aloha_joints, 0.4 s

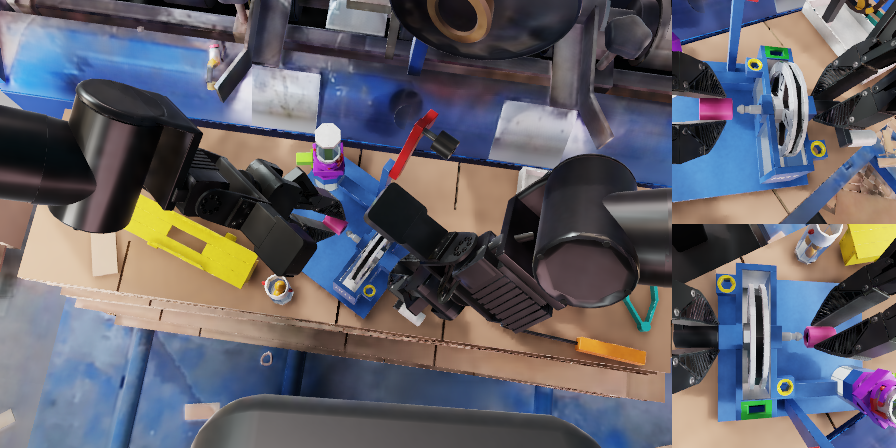R joints 85 -141 -58 -126 -107 37 -34, 289 -47 8, 14 26 -96, 88 -48 0, 20. L joints 78 131 41 -121 19 11 -12, 346 64 8, 13 -55 -82, -79 44 -42, 21. Camera 148 24 773, 25 4 -97, 16 -99 0
[1.370, 2.278, 0.724, -2.108, 0.339, 0.189, -0.204, 0.20, 1.476, -2.469, -1.017, -2.196, -1.862, 0.652, -0.599, 0.19]

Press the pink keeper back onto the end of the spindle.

[1.378, 2.302, 0.740, -2.146, 0.361, 0.244, -0.186, 0.08, 1.476, -2.469, -1.017, -2.196, -1.862, 0.652, -0.599, 0.07]
